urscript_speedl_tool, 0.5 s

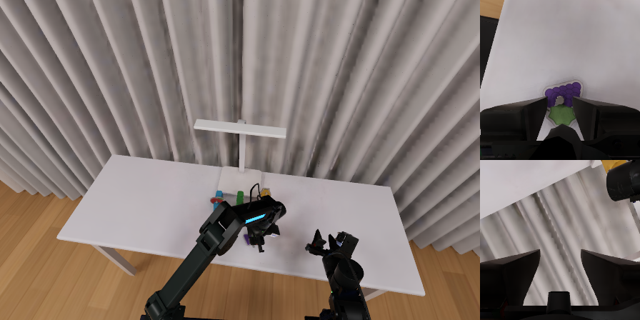R 284 754 319, 5 29 96, -89 -41 17, 48. L 49 966 393, -27 96 -4, -14 0 99, 30. Camera 983, 0 76 65, 100 -1 0

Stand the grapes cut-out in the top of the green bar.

speedl(in_tool([0.000, 0.000, 0.000, 0.00, 0.00, 0.00]), a=5) # right
rq_move(110) # right
speedl(in_tool([0.000, -0.001, 0.000, -0.01, 0.02, 0.00]), a=5) # left
rq_move(255) # left
